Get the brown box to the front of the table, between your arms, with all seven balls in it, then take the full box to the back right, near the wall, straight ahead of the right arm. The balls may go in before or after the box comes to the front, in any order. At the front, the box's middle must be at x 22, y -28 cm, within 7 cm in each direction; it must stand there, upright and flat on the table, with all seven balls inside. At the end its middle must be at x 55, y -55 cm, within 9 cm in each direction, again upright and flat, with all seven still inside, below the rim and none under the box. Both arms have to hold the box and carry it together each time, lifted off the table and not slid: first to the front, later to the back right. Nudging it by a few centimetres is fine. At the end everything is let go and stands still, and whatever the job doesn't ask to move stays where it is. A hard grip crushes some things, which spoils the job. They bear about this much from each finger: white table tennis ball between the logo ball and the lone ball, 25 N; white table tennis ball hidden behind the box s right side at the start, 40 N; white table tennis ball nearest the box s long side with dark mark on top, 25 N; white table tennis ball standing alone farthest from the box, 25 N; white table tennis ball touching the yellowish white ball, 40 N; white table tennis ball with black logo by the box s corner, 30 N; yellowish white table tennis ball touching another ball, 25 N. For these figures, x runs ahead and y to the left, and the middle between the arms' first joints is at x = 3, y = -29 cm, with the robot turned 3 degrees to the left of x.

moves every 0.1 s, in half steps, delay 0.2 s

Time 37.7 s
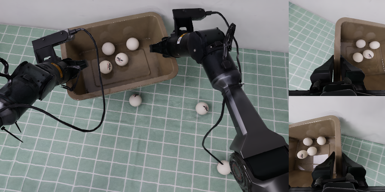C568 R515657356472583547596520522015 L447656340500583555596484523015

hold
hold
R505502481 L504498485500504500500
R510500460500504500500 L508498471500506500500
R515500437500508500500 L511498454500508500500
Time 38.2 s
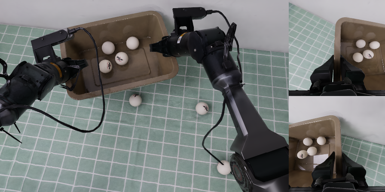C568 R515656356472583548596520522015 L447655340500583556596484523015

R518498427502508500500 L515498447500510500500
R521498422502510500500 L514500445502510500500
R521498422502510500500 L516500445502510498500
R521500424504510499500 L516502445502510498500
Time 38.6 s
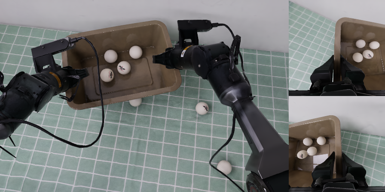C568 R518655344474584548596521517015 L449655332503583555597484519015

R521500422504510499500 L517502447502512500500
R521500424504510499500 L517502447502510500500
R521500424504508499500 L519502447502510500500
R521500424502508500500 L516504445502510500500
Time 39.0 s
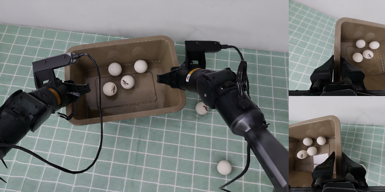C568 R521655330477584550597520511015 L452654322507584555598484513015

R521502424502510500500 L516504445502510500500
R519502422502510498500 L516504445502512500500
R519502422502510500500 L516504445502512502500
R521504420502510500500 L514506445502510502500
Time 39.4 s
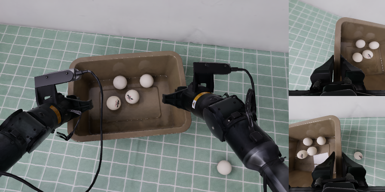C568 R525654318480583552598520506015 L455654313510583554598483508015

R523506420500510500500 L514506445500510502500
R520506418500510498500 L512508444500510502500
R518508418500510498500 L512508442500510502500
R520508418500510498500 L512510442499510504500
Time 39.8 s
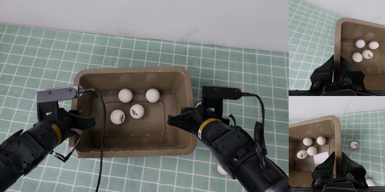C568 R529654303483582554598520500015 L458653303515582555598482501015

R522508416498512498500 L512510442499510504500
R524508416498512498500 L513510439499510504500
R524508414498512498500 L513512439499510504500
R522516416498512498500 L512518442499510504500
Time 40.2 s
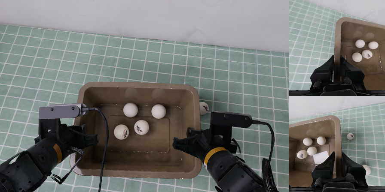C568 R532653289486582556598520494015 L461653293518582554598481495014

R522522418497512496500 L512526444499510504500
R520540430497510496500 L509544452501508504500
R518552443497510496500 L506556461501506504500
R515544463497506496500 L502548475501504504500
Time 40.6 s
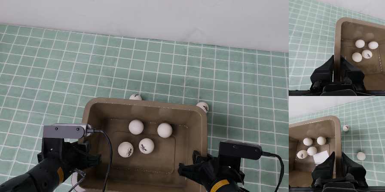C568 R534655275489582557597520489015 L465655284522582553598481489014

R513544478497506496500 L502548488
R512546486497504496500 L503548493
R512548486497504496500 L501552494
R510546488497504494500 L497550494499502506500
